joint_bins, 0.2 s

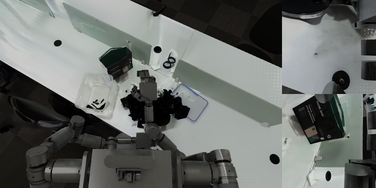R joints -103 124 -153 94 45 42 94, 498 -17 369, 58 44 -68, -80 46 -38, 55, tips -59 -59 141, -73 -122 139, -49 -141 138, -6 -90 63. L joints -124 -101 24 64 111 -24 47, 178 -104 37, 9 -3 -100, 44 -89 6, 34, tips -58 87 124, -61 126 120, -38 151 126, -11 105 32. Camera 46 -25 1348, 35 -1 -94, 2 -100 1

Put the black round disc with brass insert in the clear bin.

128 128 128 128 128 128 128 116 128 128 128 128 128 128 128 128 128 128 128 128 127 125 131 124 130 128 126 71 128 128 128 128 128 128 128 128 128 128 128 128
